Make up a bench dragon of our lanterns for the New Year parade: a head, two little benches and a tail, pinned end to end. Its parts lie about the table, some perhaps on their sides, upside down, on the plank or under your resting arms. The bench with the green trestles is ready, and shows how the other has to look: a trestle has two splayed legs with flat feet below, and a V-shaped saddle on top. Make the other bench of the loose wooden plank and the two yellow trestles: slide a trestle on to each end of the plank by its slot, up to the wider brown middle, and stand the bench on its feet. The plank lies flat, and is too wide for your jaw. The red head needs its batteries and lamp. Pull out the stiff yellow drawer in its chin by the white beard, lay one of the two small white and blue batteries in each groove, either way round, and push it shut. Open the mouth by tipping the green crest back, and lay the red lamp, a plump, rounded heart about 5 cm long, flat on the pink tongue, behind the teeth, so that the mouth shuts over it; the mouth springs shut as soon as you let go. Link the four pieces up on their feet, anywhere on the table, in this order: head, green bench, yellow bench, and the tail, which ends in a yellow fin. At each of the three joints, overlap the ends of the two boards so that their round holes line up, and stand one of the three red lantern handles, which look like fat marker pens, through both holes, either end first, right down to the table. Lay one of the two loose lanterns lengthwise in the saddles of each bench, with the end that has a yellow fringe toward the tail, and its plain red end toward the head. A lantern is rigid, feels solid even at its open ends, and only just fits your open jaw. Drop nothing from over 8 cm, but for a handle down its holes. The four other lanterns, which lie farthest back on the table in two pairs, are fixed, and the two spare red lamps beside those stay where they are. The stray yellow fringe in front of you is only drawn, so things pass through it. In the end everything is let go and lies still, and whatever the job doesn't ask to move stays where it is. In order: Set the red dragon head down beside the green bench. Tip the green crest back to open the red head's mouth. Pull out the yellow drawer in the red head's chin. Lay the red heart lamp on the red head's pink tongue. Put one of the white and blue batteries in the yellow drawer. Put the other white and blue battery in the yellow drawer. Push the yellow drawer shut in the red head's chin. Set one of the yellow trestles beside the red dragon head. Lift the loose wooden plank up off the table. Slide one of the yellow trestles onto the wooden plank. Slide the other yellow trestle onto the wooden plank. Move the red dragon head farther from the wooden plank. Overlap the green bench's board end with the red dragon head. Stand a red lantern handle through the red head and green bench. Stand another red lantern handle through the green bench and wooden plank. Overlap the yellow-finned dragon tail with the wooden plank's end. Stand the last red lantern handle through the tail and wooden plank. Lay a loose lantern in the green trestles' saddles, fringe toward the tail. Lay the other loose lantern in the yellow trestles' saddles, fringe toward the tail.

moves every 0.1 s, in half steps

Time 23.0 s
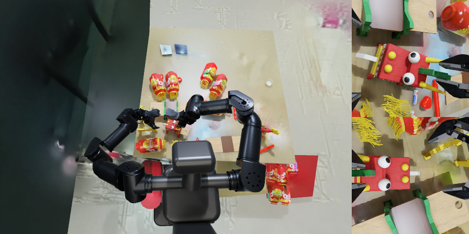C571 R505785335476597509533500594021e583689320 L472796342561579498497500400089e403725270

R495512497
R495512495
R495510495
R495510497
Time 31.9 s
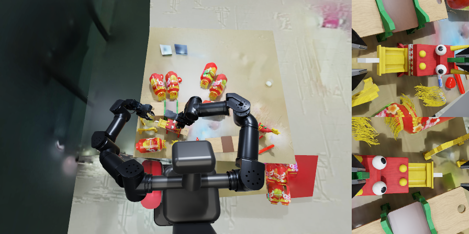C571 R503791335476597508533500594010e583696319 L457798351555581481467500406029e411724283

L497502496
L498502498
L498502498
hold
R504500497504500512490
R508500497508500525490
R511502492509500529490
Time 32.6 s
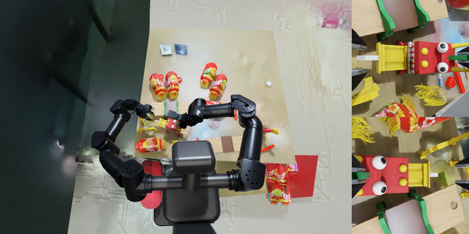C571 R504790335465593513533499595010e591697317 L457798351555581481467500406029e411724283

R513502490509500529490
R512504488507500529490
R512504488507502529490
R510506488507502529490
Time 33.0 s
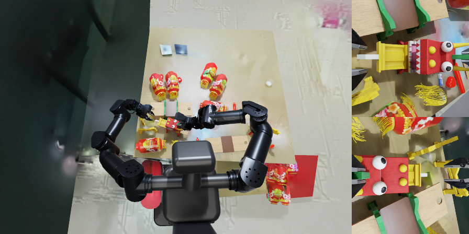C571 R506791335449584519533499594010e604701311 L456798351555581481467500406029e411724283

R510506488507500529490
R510508488507500529490
R510508486507500529490
R510508486507500529490
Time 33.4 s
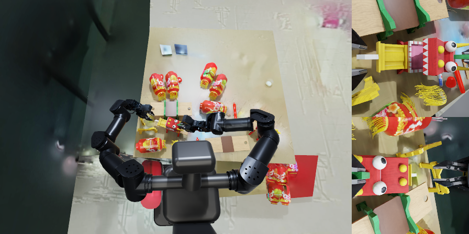C571 R508792334431568525532499595010e615707302 L456798351555581481467500406029e411724283

R508510489507500529490
R509510491507502529490
R509512491506502527490
R505508491503500516490
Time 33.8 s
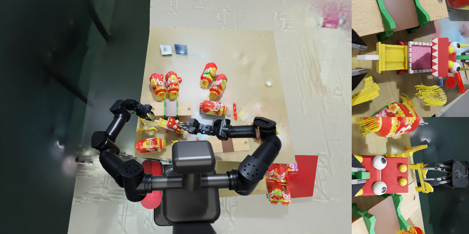C571 R510793333420552529533499594010e620714295 L456798351555581481467500406029e411724283

R503508491503500516490
R501506492505500519490
R503508491505500519490
R503508493505498517490
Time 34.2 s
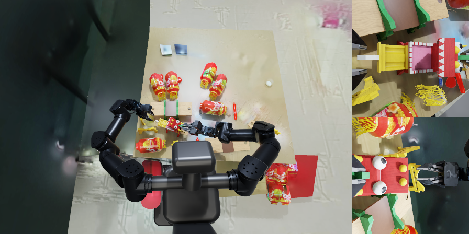C571 R511794333414540530533500594010e620718291 L456798351555581481467500406029e411724283

R501508494504500515490
R499508494504500515490
R499506494502500514490
R499506496502500512490
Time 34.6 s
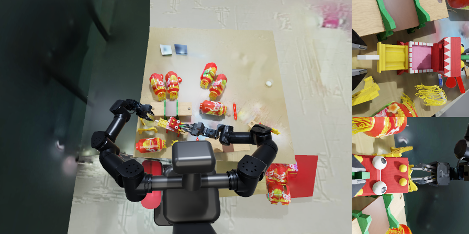C571 R512795332411531532533500594010e619723289 L456798351555581481467500406029e411724283

R497506494504500512490
R497506494504500512490
R497506494502498512490
R499506496504498512490
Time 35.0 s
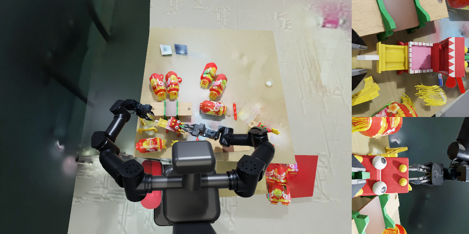C571 R512795332408523532533500594010e616727287 L456798351555581481467500406029e411724283

R499506494504500512490
R499506494502500514490
R497506496502500514490
R497506496504500512490
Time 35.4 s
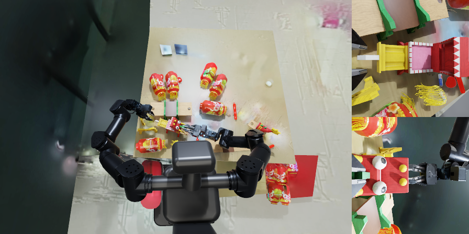C571 R513796332407514533533500594010e613732285 L456798351555581481467500406029e411724283

R497506494504500512490
R497504496501500508490
R495502497
R495500497
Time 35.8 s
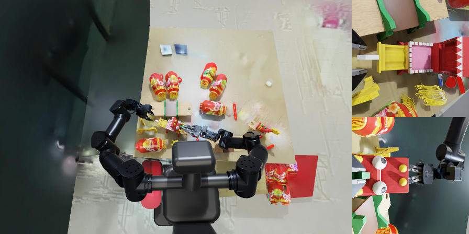C571 R513797332406509533534500594010e610735284 L456798351555581481467500406029e411724283

R495500497
R495500497
R495500497
R497500496
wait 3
L515458490500498500500
L529416479500496498500
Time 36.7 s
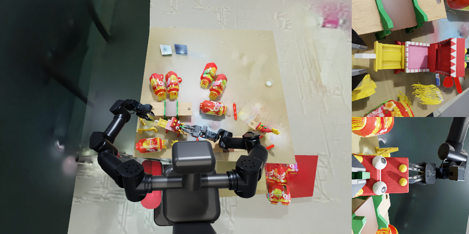C571 R512797332406508533534500594010e610735284 L458793349555581481469499405029e408723281

L539402476502498498505
L540410471502498498505
L551422464501498496506
L558430460
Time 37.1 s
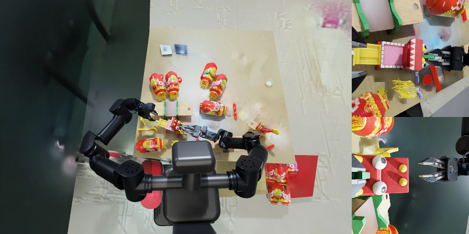C571 R512797332406508533533500594010e610735284 L467776343557580483472499404035e400717276

L560450456502498498505
L558464458
L549476462500500498500
L553482461500498498500
